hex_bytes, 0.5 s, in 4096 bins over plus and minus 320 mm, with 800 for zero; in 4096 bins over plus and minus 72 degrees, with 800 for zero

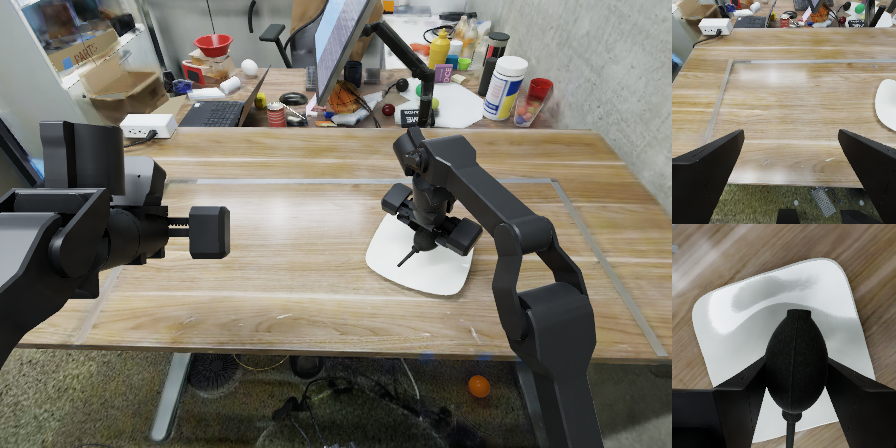R 182 551 492, 19 95 24, 74 2 -67, 42. L -225 364 340, -1 68 74, 100 2 0, 86. Camera 625, -1 72 69, 100 1 0

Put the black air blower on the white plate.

7FB7C18FA800800800970800800800800800800000
